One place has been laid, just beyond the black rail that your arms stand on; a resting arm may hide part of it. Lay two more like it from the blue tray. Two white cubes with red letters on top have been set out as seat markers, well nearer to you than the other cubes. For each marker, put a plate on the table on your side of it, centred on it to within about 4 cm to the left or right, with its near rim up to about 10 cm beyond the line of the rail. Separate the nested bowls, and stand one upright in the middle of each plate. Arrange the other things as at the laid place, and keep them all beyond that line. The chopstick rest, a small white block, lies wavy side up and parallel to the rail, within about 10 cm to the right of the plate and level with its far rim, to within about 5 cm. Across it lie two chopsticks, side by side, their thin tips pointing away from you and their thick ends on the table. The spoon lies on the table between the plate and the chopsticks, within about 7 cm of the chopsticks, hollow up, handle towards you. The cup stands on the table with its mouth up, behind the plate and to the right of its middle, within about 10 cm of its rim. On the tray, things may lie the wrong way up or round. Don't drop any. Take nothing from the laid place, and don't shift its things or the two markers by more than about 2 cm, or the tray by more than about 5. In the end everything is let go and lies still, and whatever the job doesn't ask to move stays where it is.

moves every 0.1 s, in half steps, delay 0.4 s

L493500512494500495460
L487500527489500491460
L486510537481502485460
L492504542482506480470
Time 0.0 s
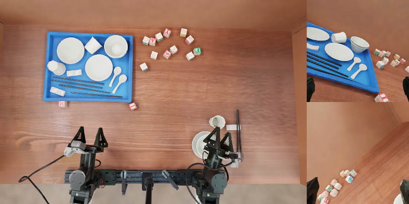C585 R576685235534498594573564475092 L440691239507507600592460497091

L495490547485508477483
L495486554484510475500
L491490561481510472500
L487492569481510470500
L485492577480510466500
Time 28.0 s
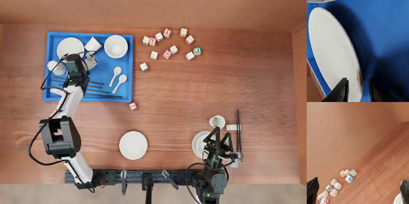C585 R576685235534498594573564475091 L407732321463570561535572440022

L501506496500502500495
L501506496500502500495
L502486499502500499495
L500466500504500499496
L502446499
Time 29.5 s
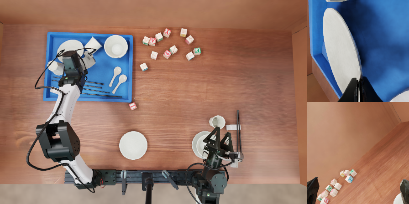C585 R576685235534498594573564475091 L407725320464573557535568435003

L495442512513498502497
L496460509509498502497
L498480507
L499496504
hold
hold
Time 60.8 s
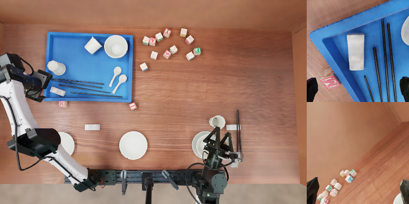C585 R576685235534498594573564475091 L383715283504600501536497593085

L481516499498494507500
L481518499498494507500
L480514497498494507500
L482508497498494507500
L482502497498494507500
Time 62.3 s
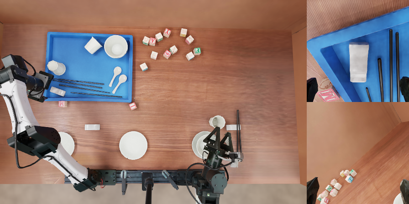C585 R576685235534498594573564475091 L381721283502600499533500594085

L499494504
hold
hold
hold
hold
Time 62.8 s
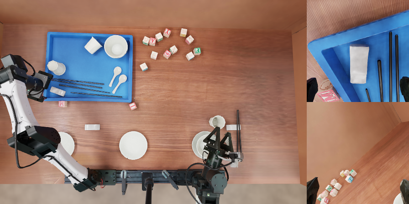C585 R576685235534498594573564475091 L380721283501600499533500595085

L500508500502502501460
L500516500505502503460
L502522493500502500478
L506512486498502499495
L504504491
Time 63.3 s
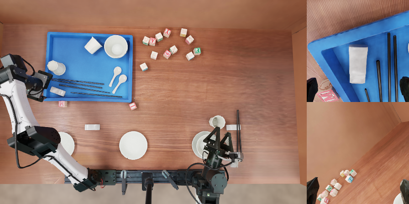C585 R576685235534498594573564475091 L380720284501600501532499595074

L505510488
L504514486
L503514489498502499500
L505508488
L503508489
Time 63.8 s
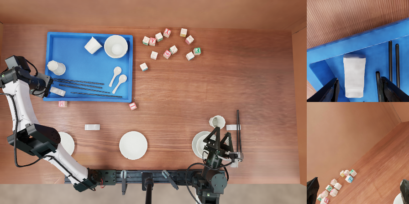C585 R576685235534498594573564475091 L379727284500600501532499595041

L505514488
L506518486
L506518486
L505518488
L506518486
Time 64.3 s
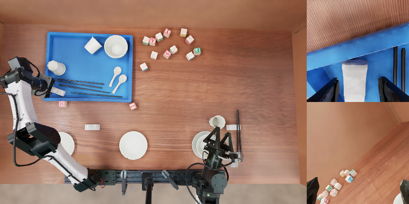C585 R576685235534498594573564475091 L379730284500600502532498595041

L506514486
L506508484495502497500
L505504488
L505504488
L505504488
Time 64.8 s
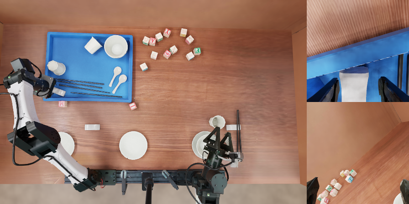C585 R576685235534498594573564475091 L379734284500600502532498595041

L505504488
L505504488
L504502491
L503498495
L503498495
L501498496
hold
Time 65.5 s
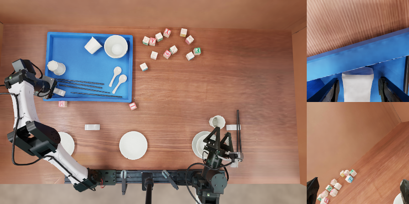C585 R576685235534498594573564475091 L380735283501600501533499595041

hold
hold
hold
L500498500500500500460
L500498500500500500460
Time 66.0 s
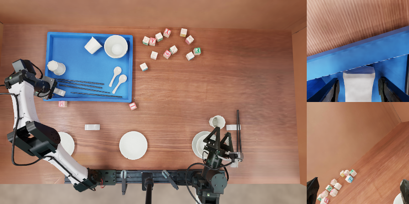C585 R576685235534498594573564475091 L380735283501600500534499594041

L499498502500500500473
L499498502500500500473
L499498502500500500473
L493476512505500503490
L490452522510500505490
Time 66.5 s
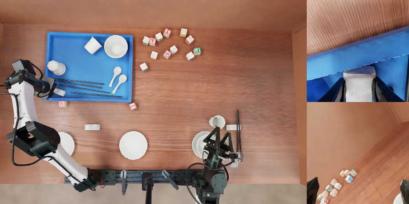C585 R576685235534498594573564475091 L380735283501600500533500594027

L492436517507500504490
L498426507502500501490
L496442509
L491462519510500505490
L493476519510500505490
L494478516507500504490
L496478514507500504490
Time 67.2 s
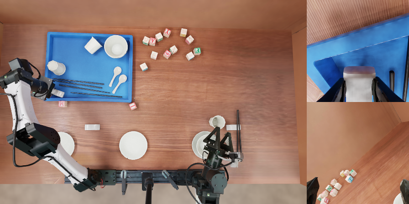C585 R576685235534498594573564475091 L381728281503600496533502594027

L492478517507500504490
L494480514507500504490
L495482512507500504490
L499490504
L501492502
L501492502
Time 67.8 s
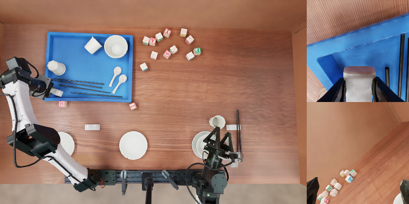C585 R576685235534498594573564475091 L380726282502600498533501594027

L501492502
L501496502
hold
hold
hold
L526492488495516497490
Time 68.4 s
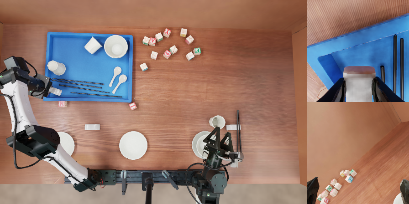C585 R576685235534498594573564475091 L380724283501600500533500594027

L550482477493530496490
L574476468493542496490
L590476472495552497490
L571488479497542497490
L570498477497542497490
L575506470495544497490
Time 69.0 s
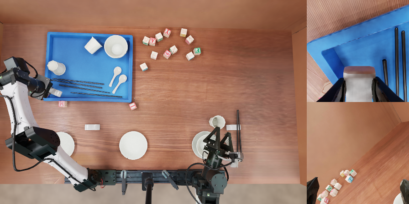C585 R576685235534498594573564475091 L382722280502600499539500592027

L565508473493538498490
L572506475495542497490
L575508472497544497490
L562510471495538497490
L569508473495542497490
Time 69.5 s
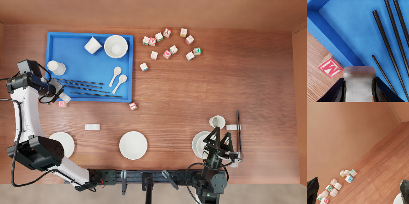C585 R576685235534498594573564475091 L397718276502600498562500579027

L575512470495544497490
L565514473493538498490
L569512473495540497490
L575512470495544497490
L562512469493536498490
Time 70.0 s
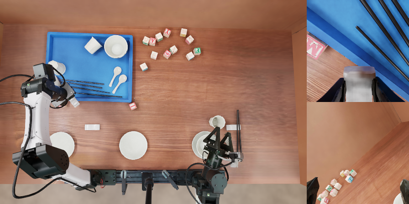C585 R576685235534498594573564475091 L409717272501600499578500562027

L569512471495540497490
L572514468496544499490
L562514469493536498490
L566512470493540498490
L570514467495542497490
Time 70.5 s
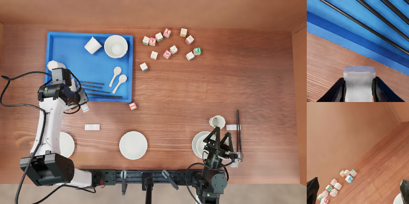C585 R576685235534498594573564475091 L422717268501600498591500541027

L562516469493536498490
L566514468494540500490
L571514465494542500490
L559514468494536500490
L564512469496538499490
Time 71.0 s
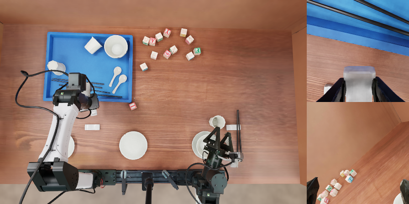C585 R576685235534498594573564475091 L435717263501600498598500518028

L567514466494542500490
L557516469493536498490
L561516467494538500490
L566516464494542500490
L559514468494536500490
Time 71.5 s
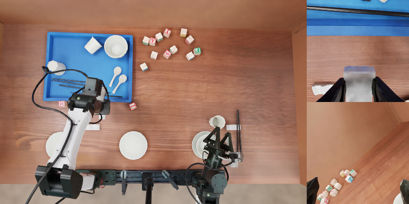C585 R576685235534498594573564475091 L447716259500600499600500494028

L562514469494538500490
L569516471494540500490
L559516474494536500490
L566516476494538500490
L572516481494540500490
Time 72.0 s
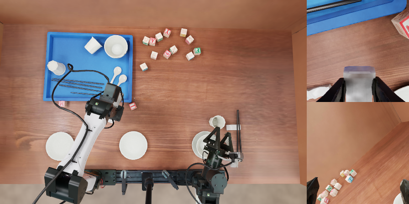C585 R576685235534498594573564475091 L460716255500600499596500470028

L566516485494536500490
L570518484492538500490
L574524476490542501490
L564524477490536503490
L567524474490538503490
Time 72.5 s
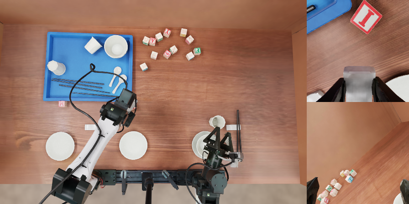C585 R576685235534498594573564475091 L472716251500600500586500449028

L574524474490542503490
L562524476490536503490
L565528473491538505490
L571528471489542505490
L564528475491536505490
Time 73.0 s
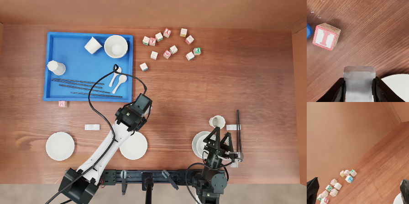C585 R576685235534498594573564475091 L485715248501600501572501430028

L565532473491538505490
L571534471491542505490
L559534474491536505490
L562542469489540505490
L566546470490542507490
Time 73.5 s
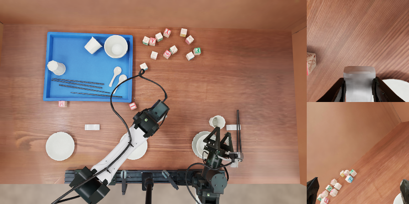C585 R576685235534498594573564475091 L498716244501600501553501415028

L559546472490536507490
L555560467490540507490
L554570470492544507490
L542566473492536507490
L525576472488534508490
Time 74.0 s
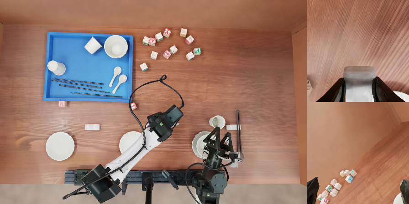C585 R576685235534498594573564475091 L511718240501600502532501405028

L507578475488530510490
L501576475488526510490
L493582471487520512490
L489584468487514512490
L485584471487510512490
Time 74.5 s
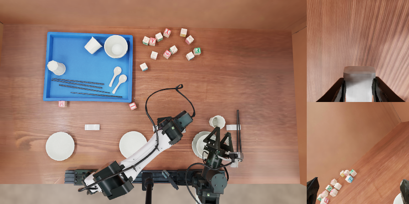C585 R576685235534498594573564475091 L518725237499600501511501401028

L493558483490508507490
L505534496494506502490
L505530494494504502490
L502530491493504504490
L499530490493502504490
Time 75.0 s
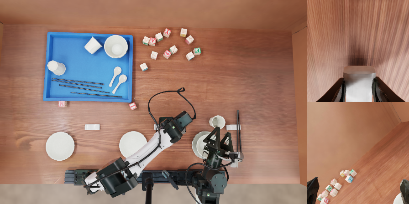C585 R576685235534498594573564475091 L520731237500600501504501400028

L499530490493502504490
L499530490491502505490
L499530488491504505490
L499530488491502505490
L500522492492502502490
L503510495
L503502497
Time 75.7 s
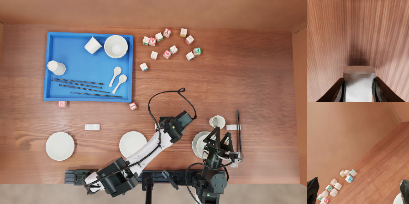C585 R576685235534498594573564475091 L520732237501600502503502400028

L503502497
hold
hold
hold
hold
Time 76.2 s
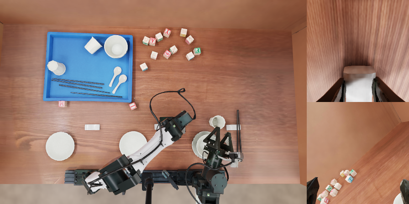C585 R576685235534498594573564475091 L520735236499600499501499400028

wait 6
L499502498500500500514
L499502498500500500513
L499502498500500500511
L497502503
L495502504
L495502504
L503486510506500498500
L510470514507500496500
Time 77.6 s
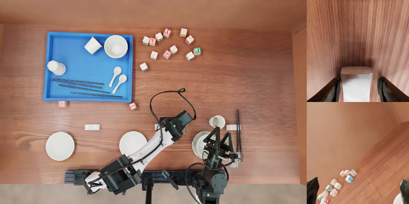C585 R576685235534498594573564475091 L521735236500600497501497400039

L515448516510500493500
L519426522512500490500
L502394527512500492500
L484368530512500492500
L462372534512502492500
L443386542514502492500
L426408538513504496500
L440436524510504499500
L431452520509506502500
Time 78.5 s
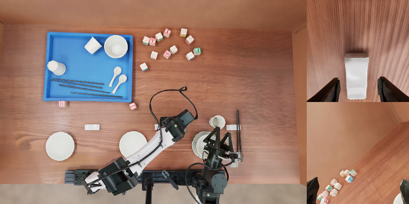C585 R576685235534498594573564475091 L520726236499600496501496400039

L422460525509506502500
L408454533509506502500
L427452528511506501500
L426458526511508501500
L419466524511508501500
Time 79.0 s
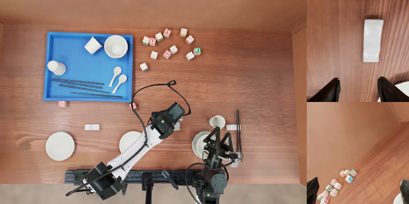C585 R576685235534498594573564475091 L510717242502600499501499400039

L407468530509508502500
L426466526511508501500
L429468527511510501500
L422472527511510501500
L409472531511508503500
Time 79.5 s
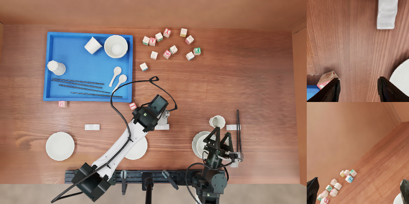C585 R576685235534498594573564475091 L495714248501600499500499400039

L426472524511506503500
L430470523511508503500
L424472524511510503500
L408472529511508503500
L425472520511508503500
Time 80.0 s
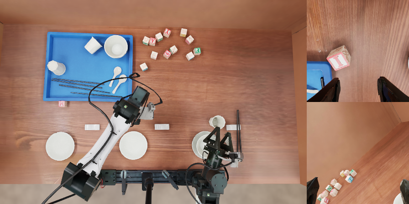C585 R576685235534498594573564475091 L481714255501600500499500400039

L430472523511510503500
L427470530511510503500
L418470539511508503500
L434470532511508503500
L437470535511510503500
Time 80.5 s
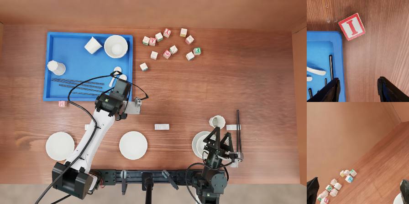C585 R576685235534498594573564475091 L467714261501600502497502400039

L433472541512510505500
L417474545512508505500
L433482534508508506500
L434486532506508507500
L427484536506508507500
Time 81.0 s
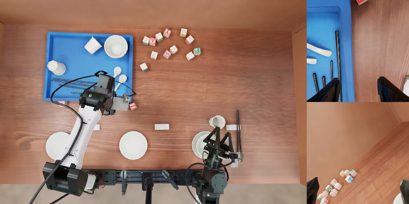C585 R576685235534498594573564475091 L454713266501600503495503400039

L414482540508508506500
L429482529506508505500
L433484526506508505500
L429486529506508505500
L416488533506508505500
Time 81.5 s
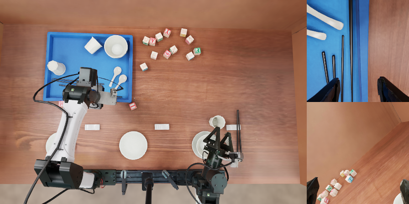C585 R576685235534498594573564475091 L441713272500600506493506400039

L432488524504508505500
L436490525504508505500
L439492526503508503500
L438494524503508503500
L450494515503506503500
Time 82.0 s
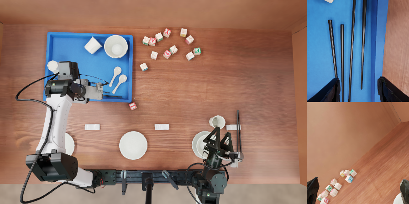C585 R576685235534498594573564475091 L426713279499600508491508401039

L468500511503506503500
L479502514502508501500
L481506514502506501500
L481504514
L486500510502502501500
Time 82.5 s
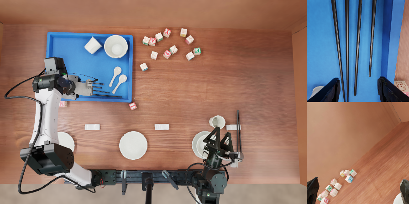C585 R576685235534498594573564475091 L415716283498600509489508401039

L490500507
L492500507500502500500
L491500505
L491500505500500500500
L491494505
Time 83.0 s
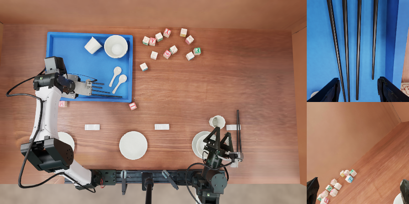C585 R576685235534498594573564475091 L414720284499600507486507401039

L491490505
L491484505
L492482507
L492482507
L492482507
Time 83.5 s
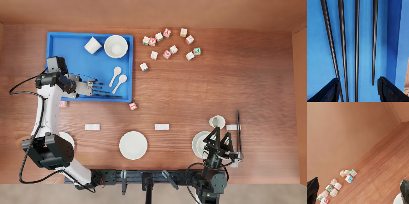C585 R576685235534498594573564475091 L414723284499600505485505401039

L492484502
L496488501
L498490501
L501490502
L501490502
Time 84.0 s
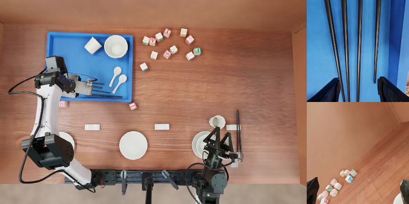C585 R576685235534498594573564475091 L413722285499600506486506401039

L501490502
L501492502
L500494500
L500494500
L500494500
L500494500
L500494500
L500494500
L500494500
L500494500
L500496500
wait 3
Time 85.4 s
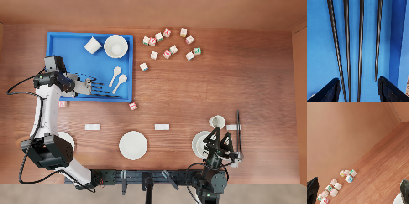C585 R576685235534498594573564475091 L412722285499600507486507401039

L501524498496502499478
L501542496491502498478
L500546494489502499490
L502560491487500498500
L502572491485500498500
L501578489482500497500
